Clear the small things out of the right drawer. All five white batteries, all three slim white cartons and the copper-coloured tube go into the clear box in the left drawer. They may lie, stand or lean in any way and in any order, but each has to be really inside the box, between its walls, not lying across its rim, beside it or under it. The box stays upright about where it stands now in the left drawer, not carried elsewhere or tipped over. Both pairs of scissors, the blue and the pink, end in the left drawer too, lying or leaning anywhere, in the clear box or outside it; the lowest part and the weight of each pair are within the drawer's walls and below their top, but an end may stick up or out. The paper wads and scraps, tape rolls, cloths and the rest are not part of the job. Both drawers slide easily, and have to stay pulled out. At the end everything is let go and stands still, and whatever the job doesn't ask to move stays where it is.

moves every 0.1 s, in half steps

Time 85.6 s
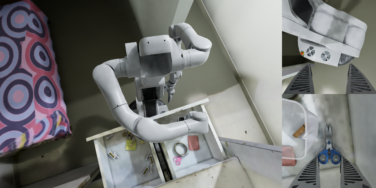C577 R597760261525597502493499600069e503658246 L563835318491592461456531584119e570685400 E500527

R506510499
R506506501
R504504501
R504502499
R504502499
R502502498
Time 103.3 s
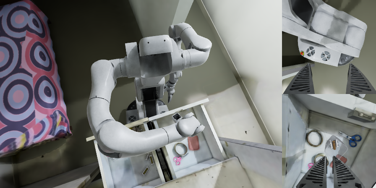C577 R566727237515598484584496554018e474622235 L563835318491592461456531584119e570685400 E500527

R446442459509528497500
R447454460509528497500
R446468459509530497500e442470507
R442478457509530497500e444472510
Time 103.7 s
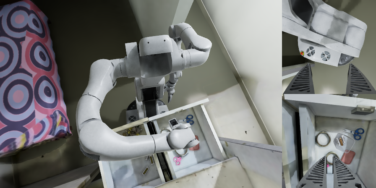C577 R557721230514598487592492538018e463618235 L563835318491592461456531584119e570685400 E500527

R444482455507528497500
R444490455508530499500
R442494457508530499500
R442494455508530499500
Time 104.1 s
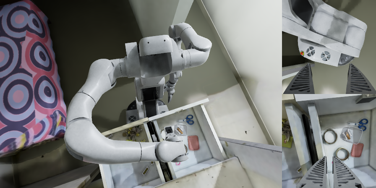C577 R544719220512599490598490517018e451617237 L563835318491592461456531584119e570685400 E500527

R440494456508530499500
R442494457508530499500e459488514
R442494457508530499500e463486515
R446488453506530499500
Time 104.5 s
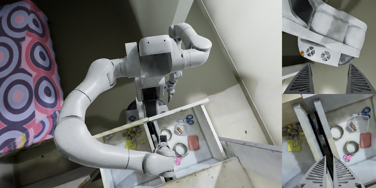C577 R533720213510599493599490498018e444616238 L563835318491592461456531584119e570685400 E500527

R444494455508530499500
R442498455508530499500
R444508459508530501500e476500509
R445520461508530501500e483500507
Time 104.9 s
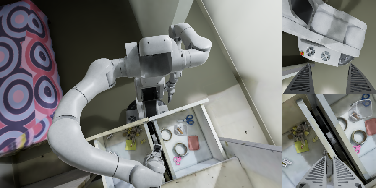C577 R519721203508600497596491475018e438618240 L563835318491592461456531584119e570685400 E500527

R455526461506530501500
R461536466506530501500
R465552476508530501500
R470560481508530501500
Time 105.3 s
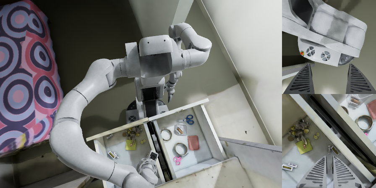C577 R511730196507600500589494456018e436621239 L563835318491592461456531584119e570685400 E500527

R485538492506518501500
R488534496506516501500
R489540494506518501500e509508495
R487542494506518501500e511508494
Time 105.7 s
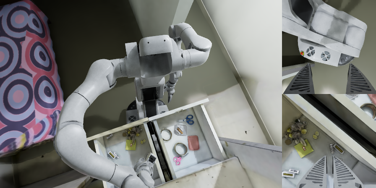C577 R508738194506600502583496445018e437625238 L563835318491592461456531584119e570685400 E500527

R497520495502510500500
R498518500502506500500
R500522502502506500500
R500522502502506500500
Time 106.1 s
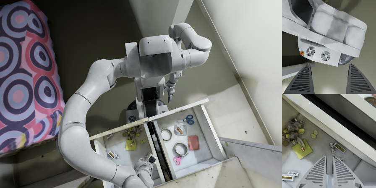C577 R507742193505600503581497441018e438626237 L563835318491592461456531584119e570685400 E500527

R499518504
R499514504502504500500
R500512502
R500512502502504498500
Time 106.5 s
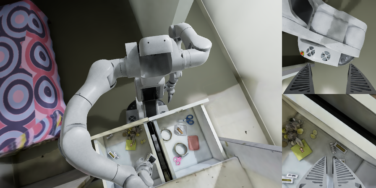C577 R507745193505600503580498440018e439628237 L563835318491592461456531584119e570685400 E500527

R500512502
R500512502502504500500e506498499
R500508502e508494499
R504500501
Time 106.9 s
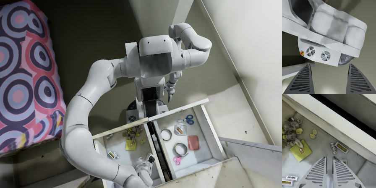C577 R506747193505600504579499438018e440628236 L563835318491592461456531584119e570685400 E500527

R506496501
R504496503
R504496503
R504496503
R504498503
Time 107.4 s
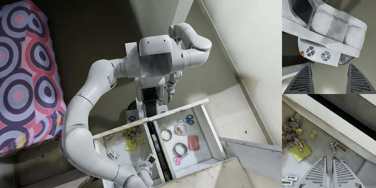C577 R507747193505600504579498438018e440628236 L563835318491592461456531584119e570685400 E500527

hold
hold
hold
R517520496500516498519
R531540493500528498519
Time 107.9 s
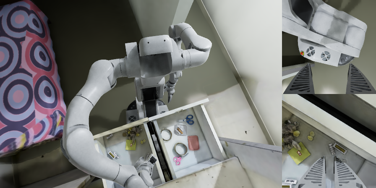C577 R509749192506600504574498433030e441629236 L563835318491592461456531584119e570685400 E500527

R523534493500522500511
R510534500500508500500
R506536499500504500500
R504538501
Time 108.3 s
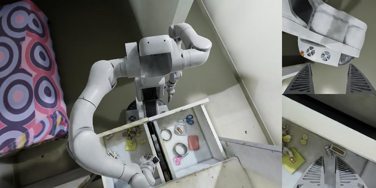C577 R512756192507600503569497428036e444633234 L563835318491592461456531584119e570685400 E500527

R504532501
R502526500
R498520498
R496518497
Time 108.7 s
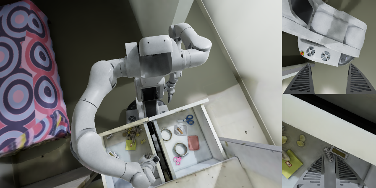C577 R513760193507600504569498427036e445636233 L563835318491592461456531584119e570685400 E500527

R497516495e496518499
R496514497e496518499
R496514497
R496514497
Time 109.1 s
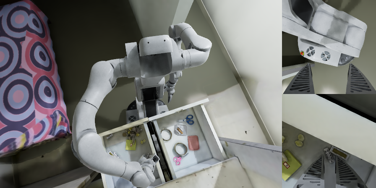C577 R512763192507600504569498427036e445639233 L563835318491592461456531584119e570685400 E500527

R498510498
R501504496
R499502496
R499502496
hold
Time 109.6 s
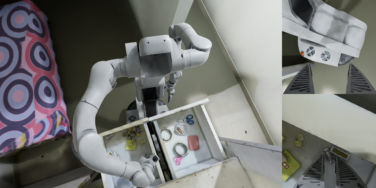C577 R512764192507600504569498427036e445639233 L563835318491592461456531584119e570685400 E500527

hold
hold
hold
hold
hold
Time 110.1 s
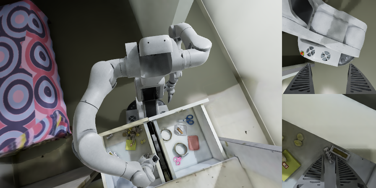C577 R512764192507600503569498427036e445640233 L563835318491592461456531584119e570685400 E500527

R500498500500502500463
R500498500500502500463
R502500500500500500484
R502500502500500500487
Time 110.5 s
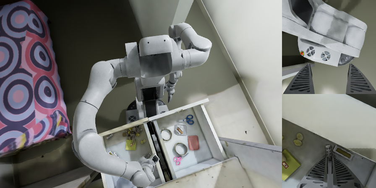C577 R512764192507600503568498427013e445639233 L563835318491592461456531584119e570685400 E500527

R502500502500500500487
R502500502500500500487
R498452498500496500490
R496402497498492500490
R497376493498482498490
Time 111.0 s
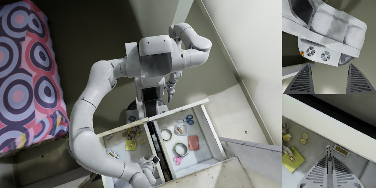C577 R511753192506600503572498430013e443633234 L563835318491592461456531584119e570685400 E500527

R495374493498472498490e473448516
R501376496496468499490
R505380505496470501490
R520392515496470501490
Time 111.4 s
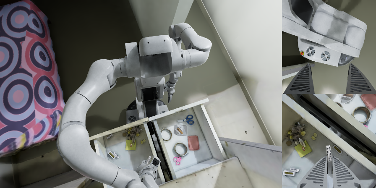C577 R513729193506600503584497446013e440623237 L563835318491592461456531584119e570685400 E500527

R533406523496468499490
R542436533496468499490
R545458535496468501490e531458507
R547476539497468504490e542460504
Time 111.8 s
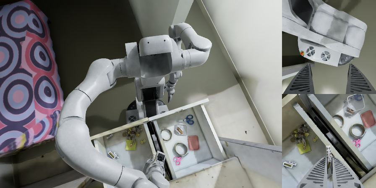C577 R521717200505600502594496466013e444616238 L563835318491592461456531584119e570685400 E500527

R552482542498468502490
R554492545498468502490
R556498545498468502490
R554506545498468502490e550480502
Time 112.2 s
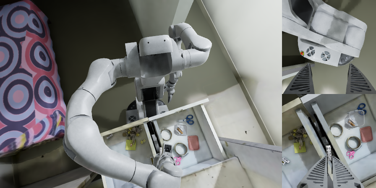C577 R533715208504600502599496488013e453612238 L563835318491592461456531584119e570685400 E500527

R554510545498468502490e552480504
R552508544498468502490
R554510545498468502490
R554516543500468502490
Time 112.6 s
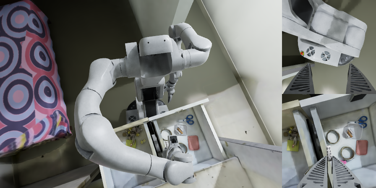C577 R544717217503600501599497510013e463611238 L563835318491592461456531584119e570685400 E500527

R554518545500468502490
R552520544500468502490e560500507
R552520544500468502490e561500509
R549520540497468504490
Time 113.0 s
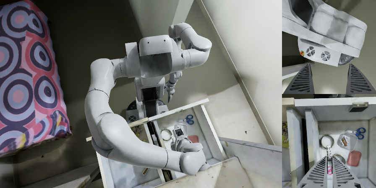C577 R555720226502600501595497531013e475613239 L563835318491592461456531584119e570685400 E500527

R552522542498468502490
R552528544500468502490
R550528544500470502490
R528518529500482502490
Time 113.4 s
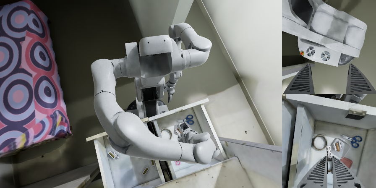C577 R565724234501600501587498549013e486618240 L563835318491592461456531584119e570685400 E500527

R525516524500484502490
R529518523498480502490
R528518527500480502490
R518512517500488500490
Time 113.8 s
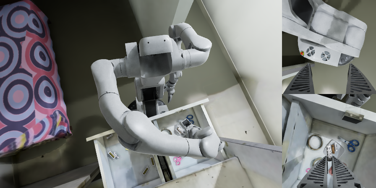C577 R570726238501600501581499558013e491621241 L563835318491592461456531584119e570685400 E500527

R511514510500492500490
R509518509500492502490
R511518510500492502490
R507514507500494500490
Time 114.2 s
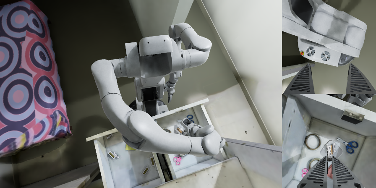C577 R573730240500600500578499562013e495624242 L563835318491592461456531584119e570685400 E500527

R505512505500494500490
R505510505
R505510507
R503510505500496500490
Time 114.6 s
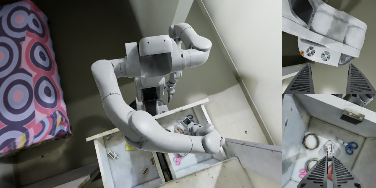C577 R574731241500600501577499564013e496626242 L563835318491592461456531584119e570685400 E500527

R506510503500494500490
R504506503
hold
hold
